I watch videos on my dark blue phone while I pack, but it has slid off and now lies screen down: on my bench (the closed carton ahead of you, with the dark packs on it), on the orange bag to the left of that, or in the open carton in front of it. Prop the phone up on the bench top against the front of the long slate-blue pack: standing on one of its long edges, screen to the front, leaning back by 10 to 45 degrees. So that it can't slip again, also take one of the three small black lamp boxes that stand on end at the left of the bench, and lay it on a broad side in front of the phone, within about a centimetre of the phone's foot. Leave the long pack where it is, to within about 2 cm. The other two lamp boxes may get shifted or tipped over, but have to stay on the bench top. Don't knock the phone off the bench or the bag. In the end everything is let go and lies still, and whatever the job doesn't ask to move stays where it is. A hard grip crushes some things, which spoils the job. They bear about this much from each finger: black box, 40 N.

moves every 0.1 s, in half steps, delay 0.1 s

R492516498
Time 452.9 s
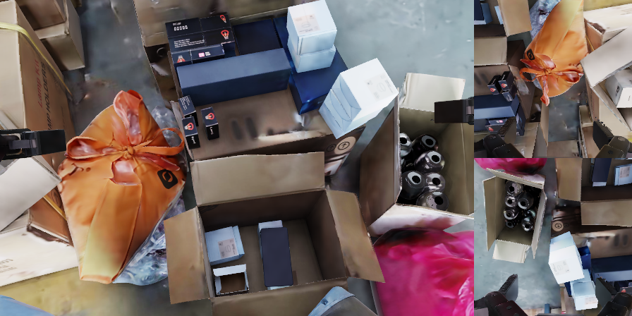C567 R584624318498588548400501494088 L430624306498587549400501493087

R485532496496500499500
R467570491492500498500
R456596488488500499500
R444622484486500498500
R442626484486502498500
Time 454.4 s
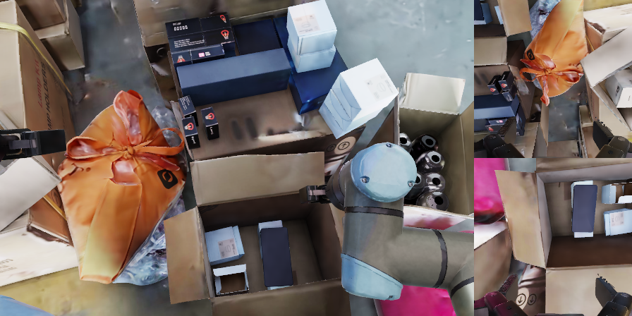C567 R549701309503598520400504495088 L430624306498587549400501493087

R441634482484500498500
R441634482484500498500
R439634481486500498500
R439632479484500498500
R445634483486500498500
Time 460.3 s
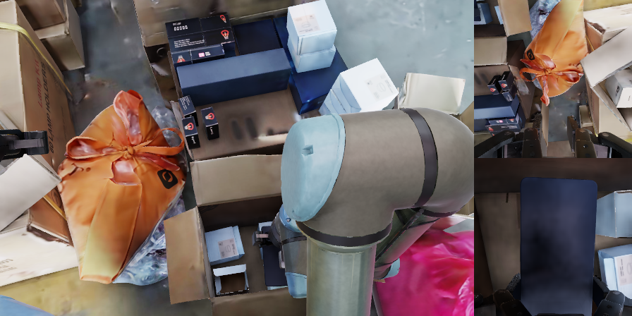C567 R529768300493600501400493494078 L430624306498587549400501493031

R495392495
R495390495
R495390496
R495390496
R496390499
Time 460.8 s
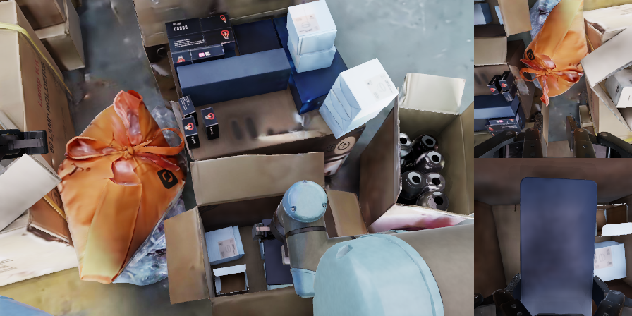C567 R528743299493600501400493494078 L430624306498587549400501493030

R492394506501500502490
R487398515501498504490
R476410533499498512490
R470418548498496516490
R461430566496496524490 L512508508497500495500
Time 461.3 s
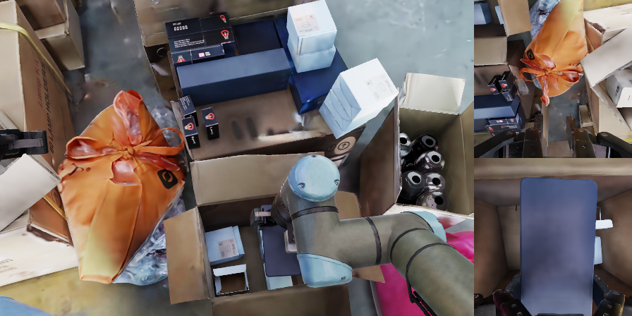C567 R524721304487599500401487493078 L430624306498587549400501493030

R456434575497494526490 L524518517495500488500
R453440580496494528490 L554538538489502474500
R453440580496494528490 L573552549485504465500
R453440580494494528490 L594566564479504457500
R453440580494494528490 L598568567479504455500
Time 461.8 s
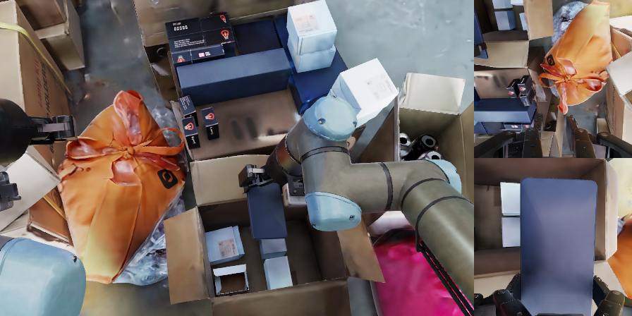C567 R514706321466594496407466489078 L442633315517590541402521494030

R453440580494494528490 L603572570478504452500
R453440580496494530490 L602570568478504450500
R453440580496494530490 L604572568476504452500
R453440580494494528490 L602570568478504452500
R453440580494494528490 L600570565479502455500
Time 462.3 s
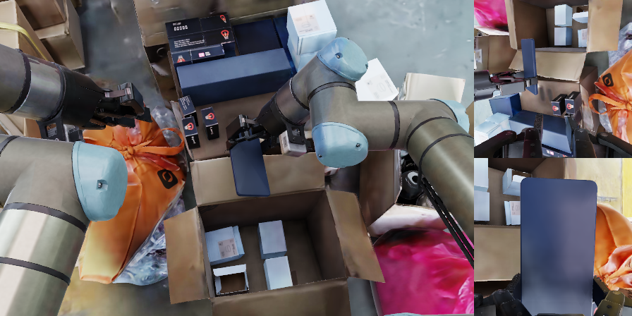C567 R502692340446584491417446486078 L466649331552582523417555490030

R455440581494494528490 L597568560481502457500
R460448570497494526490 L585566546485502471500
R464454563496494522490 L576564533491502481500
R476470543498496514490 L550548516496500493500
R483478531497498510490 L533534509
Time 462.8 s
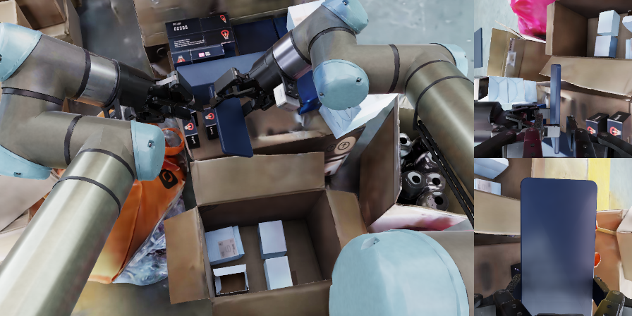C567 R494681355432572485429431485078 L485663341569571515431571485030

R492492512 L514514502
R496496505 L506508502
hold
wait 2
L509512498
L517522498
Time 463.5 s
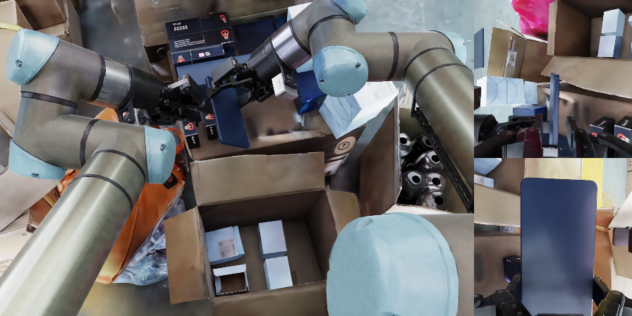C567 R493680356431571485431429485078 L487665341569571515431571485030

L531534502
L534540505
L530534504
L522526502
L512512501
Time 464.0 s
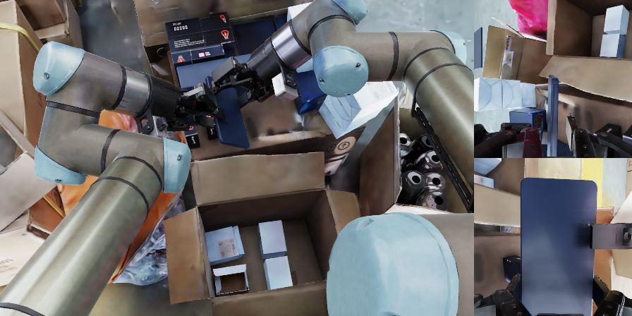C567 R493680356431571485431429485078 L493672342569571515431571485030

L506506502
hold
hold
L500500500500500500470
L500500500500500500470
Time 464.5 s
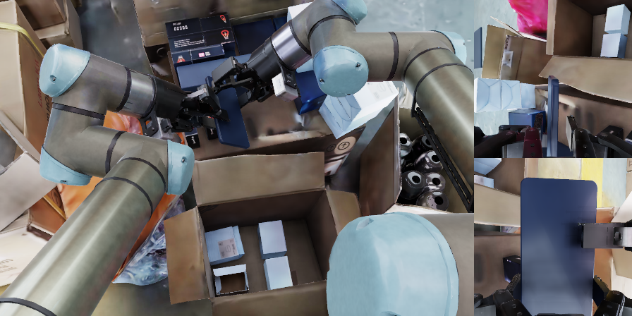C567 R493680356431571485431429485078 L494673342569571515431571485029

L500498500500500500471
L500498500500500500486
L500498500500500500491
L500498500502500499491
L500498500502500499491
hold
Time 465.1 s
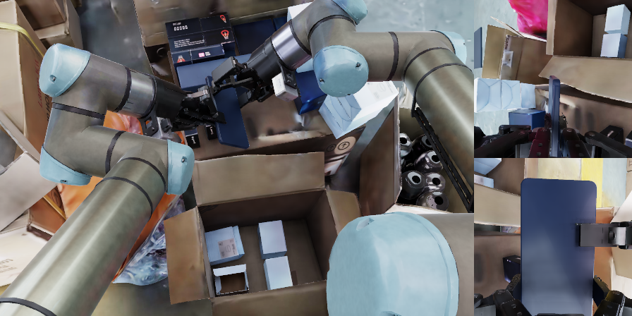C567 R493679356431571485431429485078 L494673342569570515431571485010

hold
R500500500500500500514
R500500500500500500510
R510490503500500500510
R519480505500500500508
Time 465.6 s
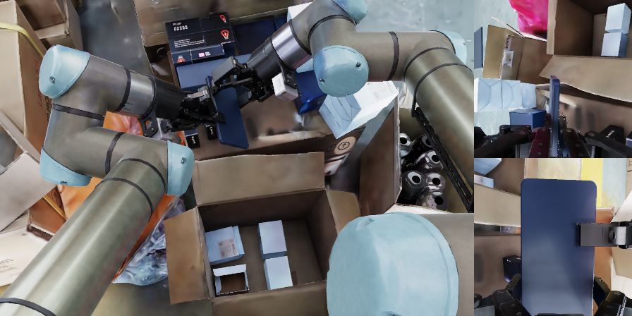C567 R493679356431571485431429485088 L494673342569570515431571485009

R546458505499502498500
R568444500497506497500
R597438486491514493500 L505502505495494503491
R611444473486522490500 L508504508493488504491
R626450458481528486500 L521504520485474510491
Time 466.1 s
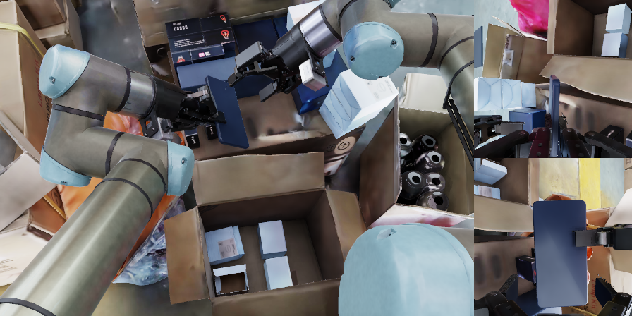C567 R510668355433573486427431494088 L495673343568572516431570481009

R629456453479530486500 L527504528480466513491
R633458448477532485500 L537504537472456517491
R630458449477532485500 L537508539472452519491
R630456449477532485500 L541510540469450521491
R630456449477530485500 L539510540469450521491
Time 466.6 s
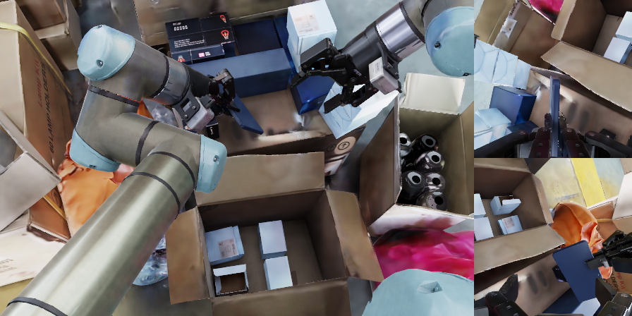C567 R540659344438578489422442524088 L502674351551583521435554446009

R630456449478532483500 L539508540470450519491
R630458449478532483500 L539508538470450519491
R617462453481528486500 L539510538470450519491
R604464460482524489500 L541510538469450521491
R565476474490516493500 L539510538469450521491
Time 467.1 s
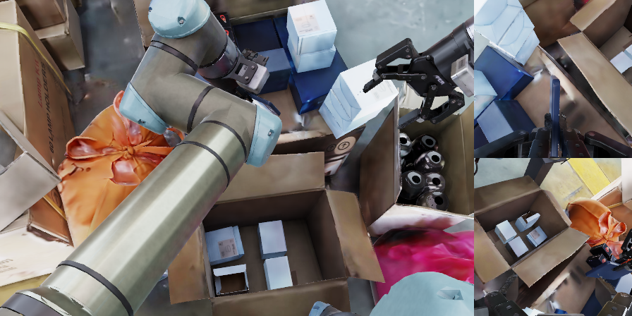C567 R568650333445583488425457551087 L511676359530594516458528414009

R539486486493510494500 L541508538469452521491
R512496495 L535514539470452519491
R505498497 L532520540472450519491
L517540542471450521491
L509554544469450521491
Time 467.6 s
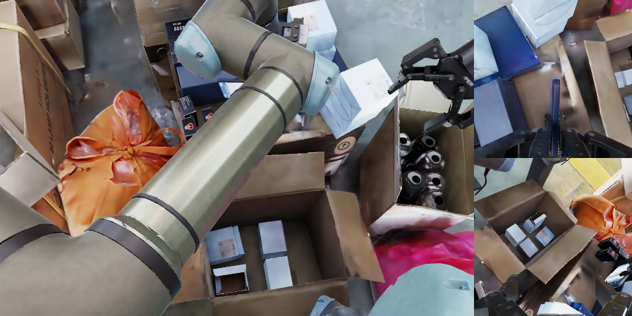C567 R573648331446584488426461555088 L519679368512599501494502400009

L497572541472458517491
L493578540477462514491
L492582529485476510491
L493582525492486506491
L496562513
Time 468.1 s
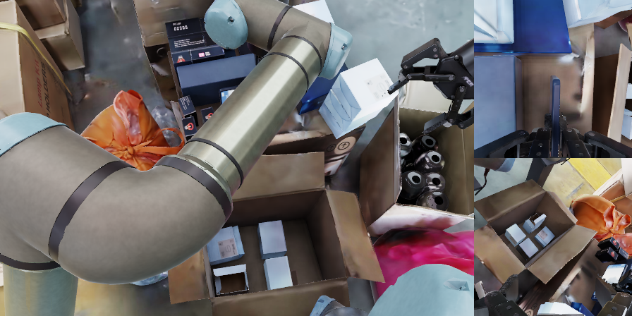C567 R573648331446584489426461555088 L517696376503599487520486403009

L497546510
L497522503
L498514501
L500504500
L500504500
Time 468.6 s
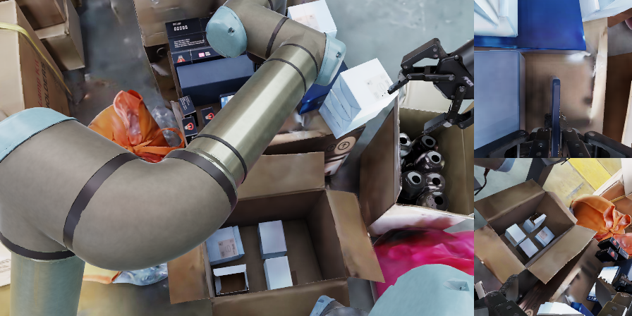C567 R573648331446584489427461555088 L517701378503599487521486403009

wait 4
L499502502
L499502502
L499504504
L496502505
L496504505
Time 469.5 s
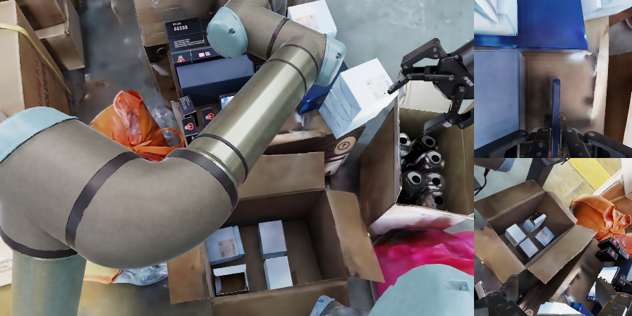C567 R573648331446584489427461555088 L517702378503599486520486403009

L496502505500502500491
L498502506
L499502504
L497504503
L498506501
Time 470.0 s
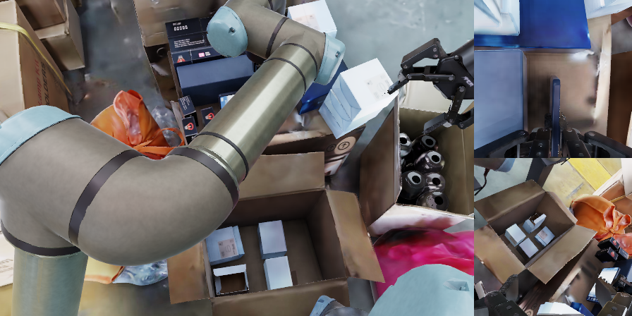C567 R573648331446584489427461555088 L517703379503599486519486403009

L497506503
L498504501
L498504501
L499504502
L500506500
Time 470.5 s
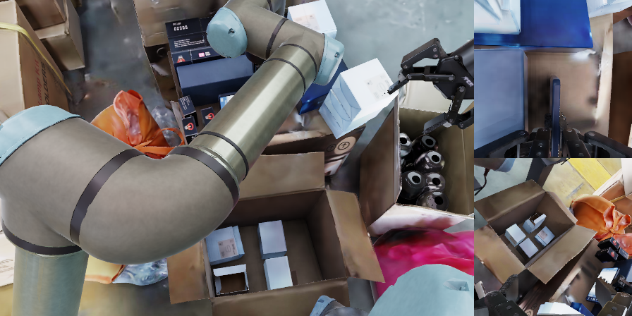C567 R573648331446584489427461555088 L517703379503599486519486403009

L498508499
L498506499
L498504499
L498506499
L500500500
hold
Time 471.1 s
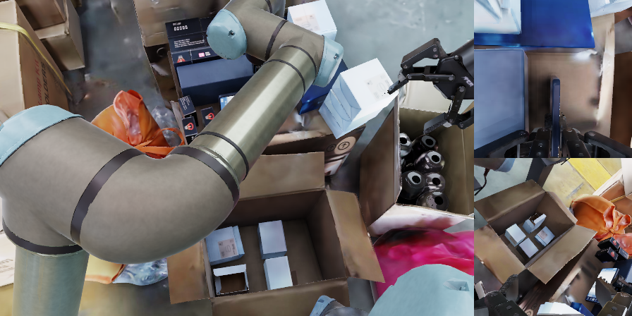C567 R573648331446584489427461555088 L517704379503599487519486403009

L500498500
hold
hold
L500500500500500500514
L500500500500500500511
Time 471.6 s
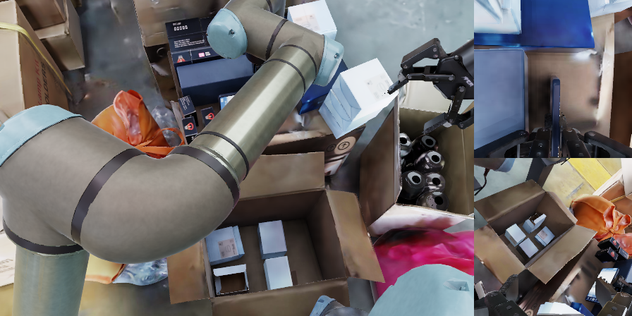C567 R573648331446584489427461555088 L517704379503599486519486403009

L500498500500500500511
L500496500
L499484502
L499472504
L498450508
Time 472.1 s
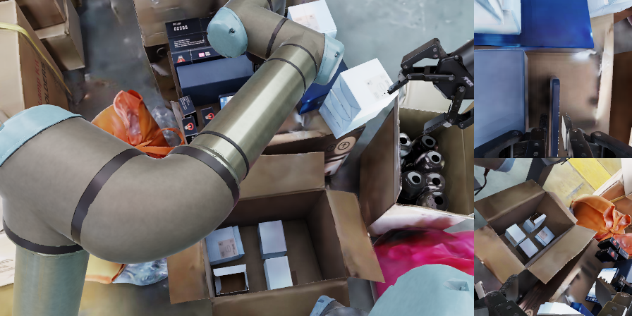C567 R573648331446584489427461555088 L517702379502599486519486403020

L497436510
L497438510
L498448506
L497470503
L498484501
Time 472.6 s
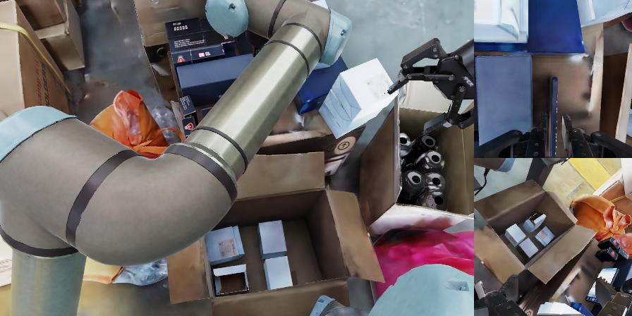C567 R573648331446584489427461555087 L517691381502599486519486403020

L498496501
L498496499
hold
hold
hold
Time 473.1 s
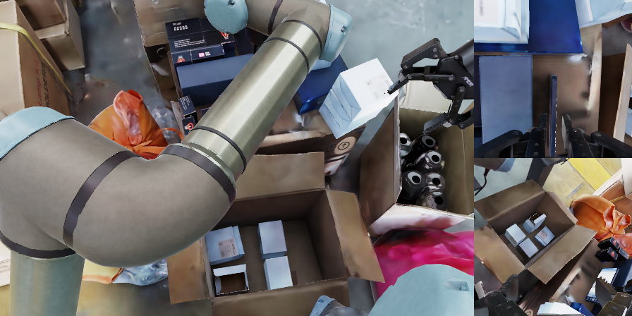C567 R573648331446584489427461555088 L516690381503599486519486403020

hold
L502506486
L504512472
L508526450
L509534438
L507546452
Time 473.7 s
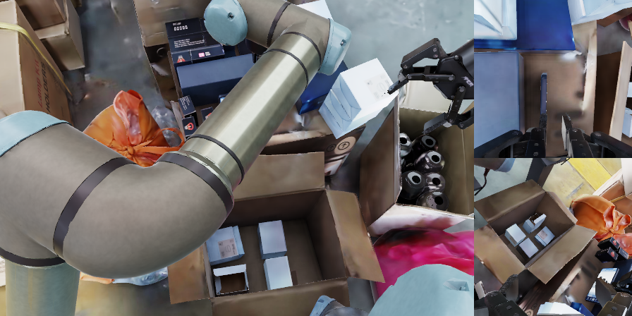C567 R573648331446584489427461555088 L517695373502599486519486403020

L504550476
L501544502
L500536508
L499518518
L497506524
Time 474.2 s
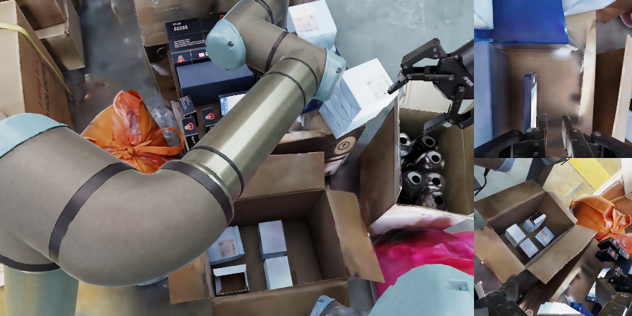C567 R573648331446584489427461555088 L517703372503599487519486403020

L496490528
L496482528
L498458529
L498442529
L500444523
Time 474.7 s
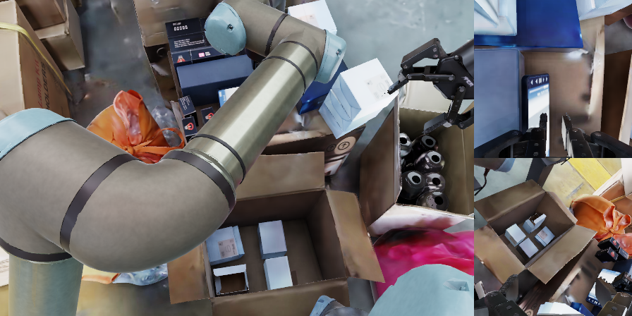C567 R573648331446584489427461555088 L516695379503599487519486403020

L499460518
L502484509
L501494504
hold
hold
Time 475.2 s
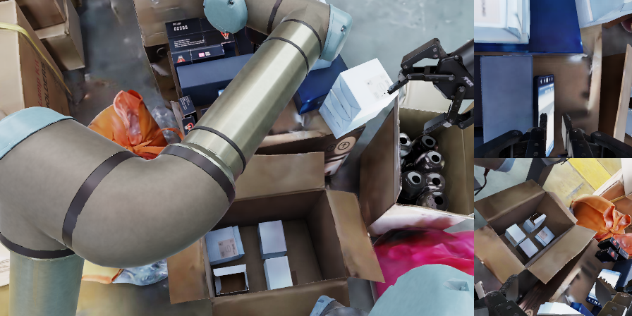C567 R573648331446584489427461555088 L516690381503599486519486403020

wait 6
R486506506498504499478 L491488493500500500540
R472512513496506499478 L482474489500500500540
R435530532490512497479 L460440472500500500540
R411542544485518496495 L444416464502502501540
R387554556481522495500 L426404446506514502540
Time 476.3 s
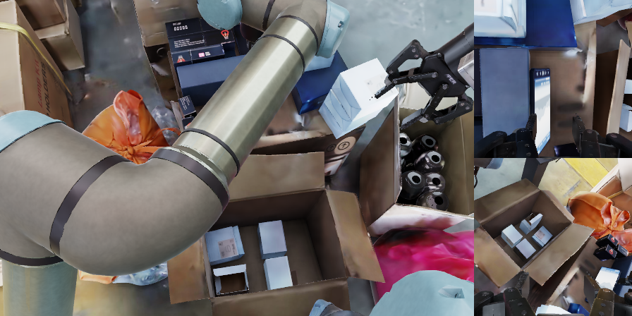C567 R563652336447584488430465562066 L511682377502599486519486403056

R384556559481524495500 L420408438507524504531
R379558562481524495500 L409420425512540508520
R380558560479526494500 L405428422516550511508
R378556559479524494500 L403436417517560513500
R380556560481524495500 L405436416517560513500
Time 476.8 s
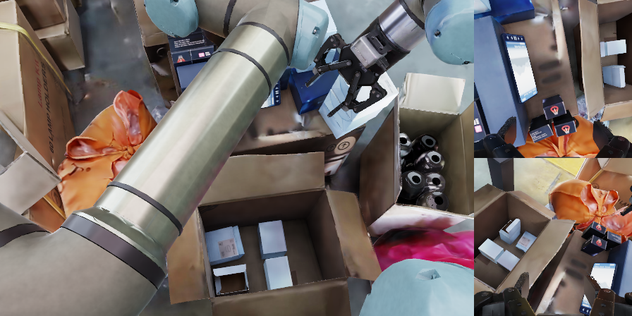C567 R535665350448584485442479579066 L491664361493600497488496401087

R379556562481524495500 L405438416517560513500
R380558560481526495500 L405436416518560511500
R380558558481524493500 L407436418517560513500
R383562555481522493500 L405438416519560514500
R392574538485518496500 L405438416519560514500
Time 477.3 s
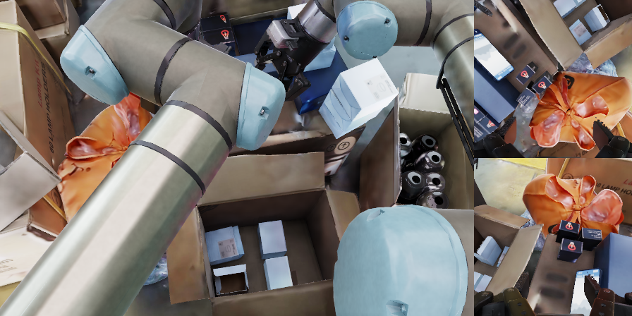C567 R508678363450585482458495591066 L469650341485598516443504418087

R401588520488514497500 L405438416518560511500
R420596496494506498500 L405438416518560511500
R433596486 L405440416517560513500
R459572484 L405438416519560514500
R472550490 L405438416517560513500
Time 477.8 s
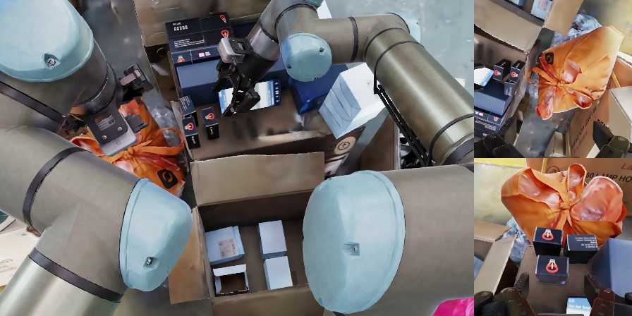C567 R490698363450584480463500593066 L447636322488593536411506455087

R489522495 L410442419518558511500
R495512496 L416446423516554511500
L439462444512540508500
L457472461509528507500
L482490483503512503500
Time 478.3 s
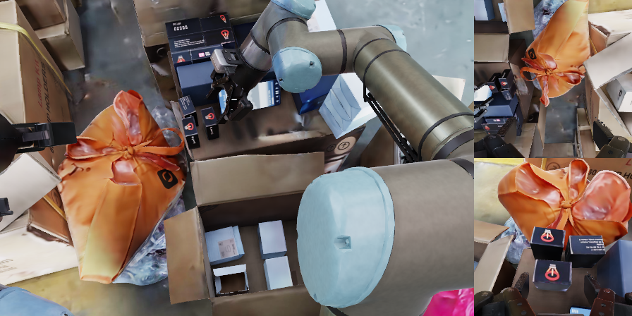C567 R489700363450584480463500593066 L431625307497587549400502491087

L492496492
hold
hold
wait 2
R497506497500506500500
R496512493500510500500
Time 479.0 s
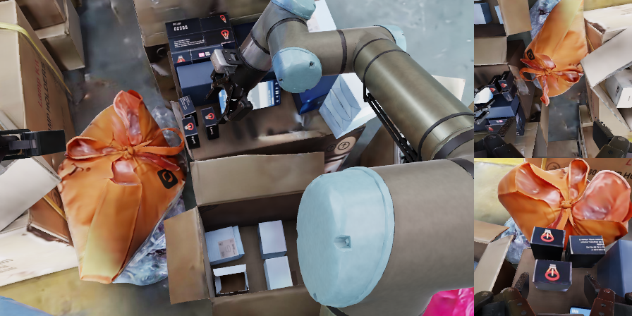C567 R488701363450584481464500593066 L430624306498587549400501493087

R496510493500510500500
R493508494502508501500
R491512493502508501500
R493510494
R493508496
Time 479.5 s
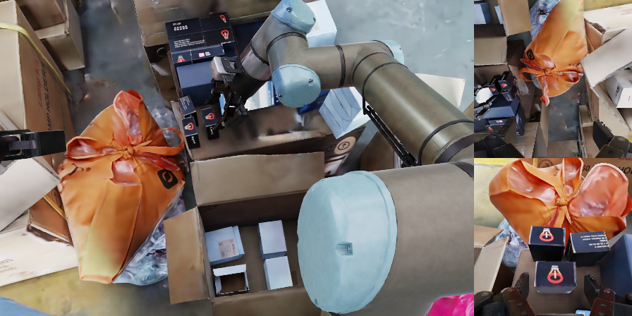C567 R487704361448584485471500596066 L430625306498587549400501493087

R490508497
R490508497
R492508498
R494508498
R492508498
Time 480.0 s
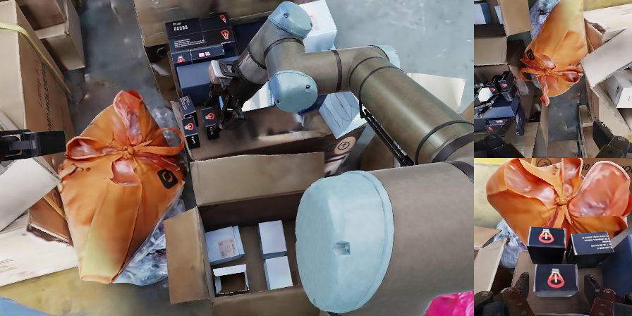C567 R486706361448584485471499596066 L430625306498587549400501493087

R495506496
R496504499
R498502499
hold
hold
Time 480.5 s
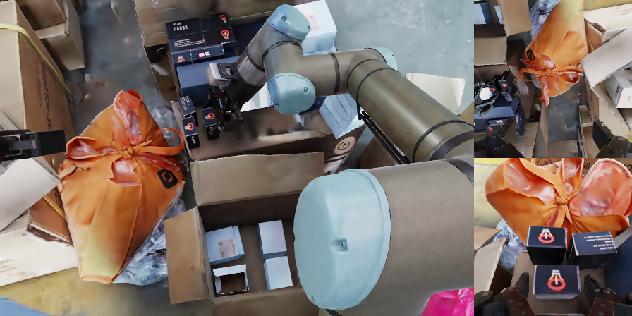C567 R485707361448584485471499596066 L430625306498587549400501493087

hold
R498498499500500500460
R498498499500500500460
R500498500500500500460
R500498500500500500460
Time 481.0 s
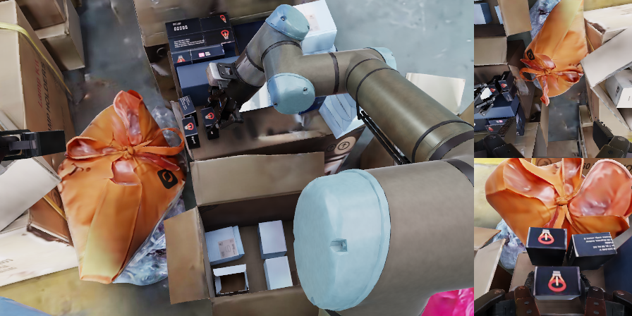C567 R485707361448584485471499596044 L430625306498587549400501493087

R500498500500500500460
R500500500500500500460
R500500500500500500460
hold
R504490499
R507482498501498498490
R517472498510492494490
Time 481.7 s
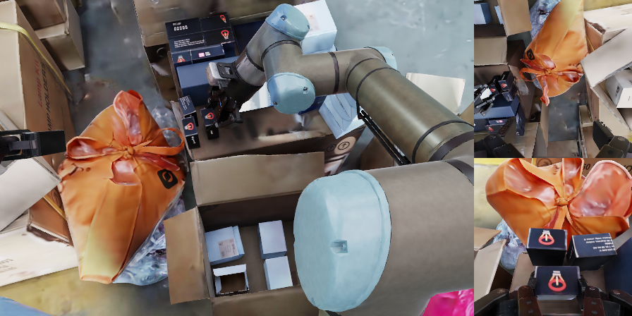C567 R485705360448584484471500596044 L430625306498587549400501493087

R523470498517486490490
R530478496530476483490
R533490495536468477490
R535498495542464474490
R533498495542464474490
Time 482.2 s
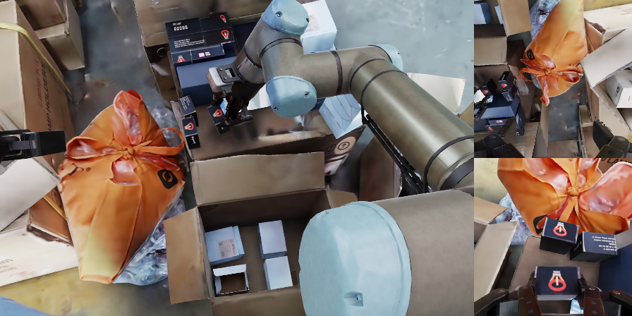C567 R492701360463593496452484586044 L430625306498587549400501493087

R533498495542464474490
R532498496543464472490
R534498497544464475490
R532498496544462475490
R533498495542462474490
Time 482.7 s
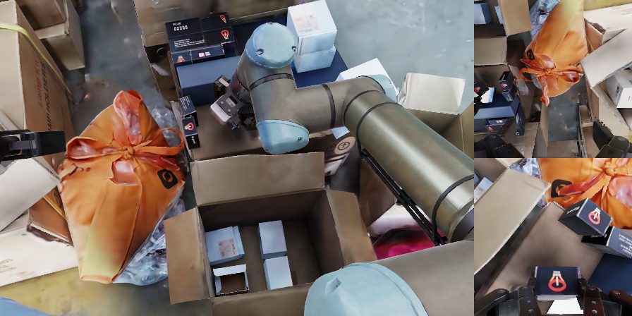C567 R500701359480595522425471560044 L430625306498587549400501493087

R532500496543464472490
R532504496543464472490
R530508498542464474490
R530514498542464474490
R529520500542464474490
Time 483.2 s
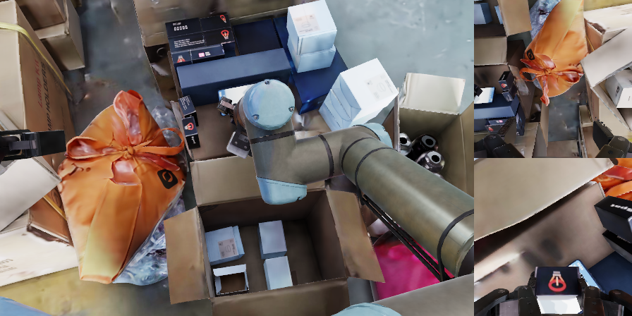C567 R507701359489586549407474525044 L430625306498587549400501493087

R529526500543464472490
R527526501543464472490
R529526502542466474490
R527528501540466476490
R522534504531472479490
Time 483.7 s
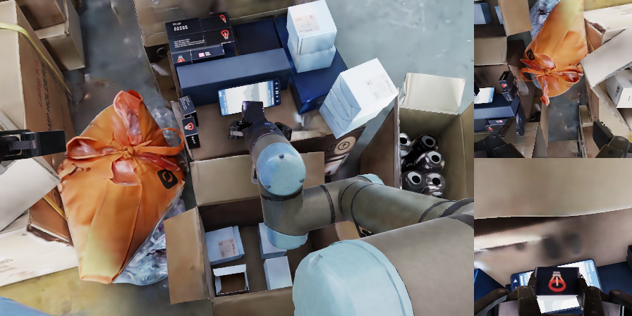C567 R513706359487567573401492491044 L430625306498587549400501493087

R515538506523478484490
R509534507513488491490
R505528504505496497490
R501514502
R502508501
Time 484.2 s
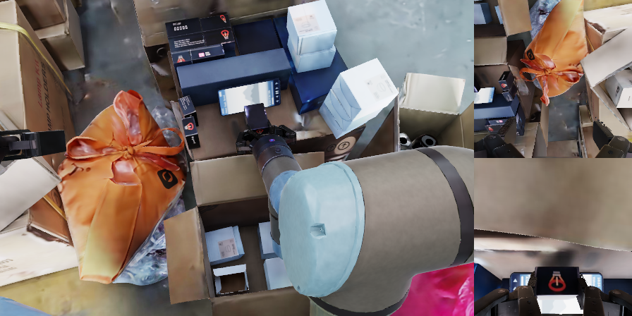C567 R515712360485560578402500481044 L430625306498587549400501493087

hold
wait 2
R500504500
R500506500
R500506500
R500506500
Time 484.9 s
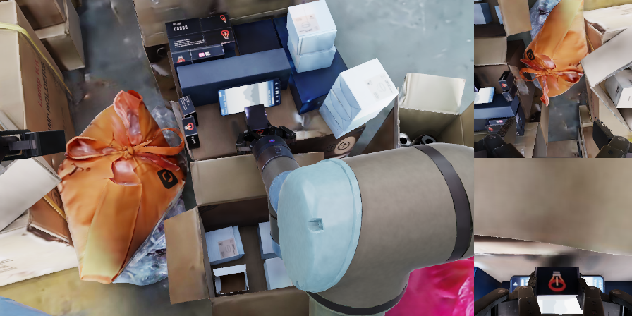C567 R515713360485560578402500481044 L430625306498587549400501493087

R500504500
R500506500
R500506500
R500506500
R499504502
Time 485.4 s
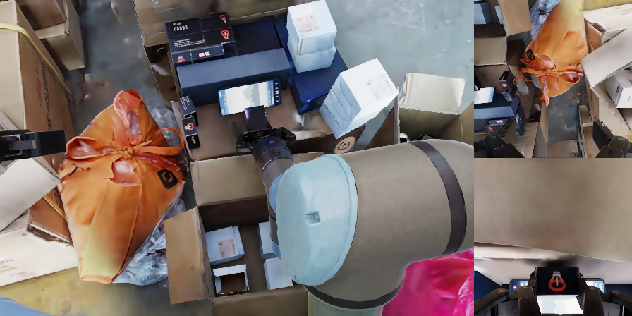C567 R515715360485560578402500481044 L430625306498587549400501493087

R499504502
R499506502
R500506500
R500506500
R500504500
